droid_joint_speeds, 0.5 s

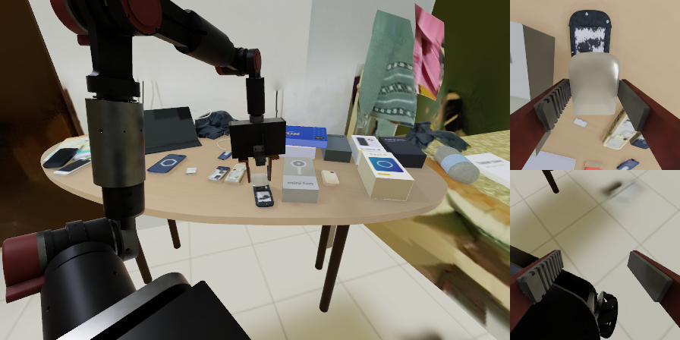R joints 84 -77 -104 -106 16 61 -7, 353 -216 -391, 54 25 -81, 40 -92 -2, 70. L joints -77 85 115 -91 -4 -76 -29, 456 432 56, 2 -4 -100, -81 58 -4, 50. Torso joints 220. Base. Head 47 28. Camera 80 39 364, 60 65 -47, 74 -68 0

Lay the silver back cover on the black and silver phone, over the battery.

[0.00, 0.00, 0.00, 0.00, 0.00, 0.00, 0.00, 0.00, -0.09, 0.21, -0.18, -0.28, -0.04, 0.09, -0.11, 0.37, 0.000, 0.000, 0.000, 0.000, 0.00, 0.00]
